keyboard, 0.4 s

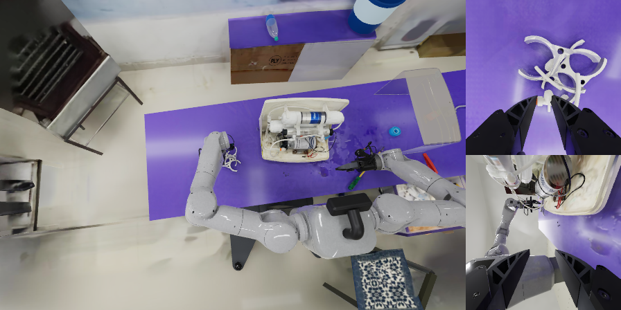R 537 1064 166, -97 21 -13, 20 98 3, 46. L -70 1165 262, -1 100 0, 28 0 -96, 33. Camera 1381, 0 98 22, 100 0 0

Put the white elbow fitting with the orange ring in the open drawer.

R> x1 L> r32 x7
